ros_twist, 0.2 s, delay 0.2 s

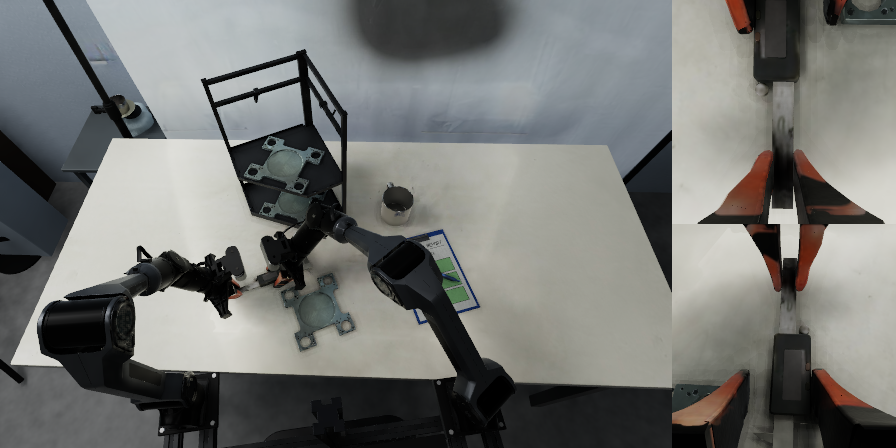R 288 139 21, -29 57 -77, 91 41 -5, 47. L 250 236 14, 15 -33 -93, -92 -39 -1, 14. Camera -102 -38 920, 52 2 -86, 2 -100 -2

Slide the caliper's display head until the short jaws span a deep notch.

right_twist: {linear: {x: 0.004, y: 0.000, z: -0.001}, angular: {x: 0.00, y: 0.00, z: 0.00}}
right_gripper: {position: 0.046}
left_twist: {linear: {x: 0.000, y: 0.000, z: 0.000}, angular: {x: 0.00, y: 0.00, z: 0.00}}
left_gripper: {position: 0.000}
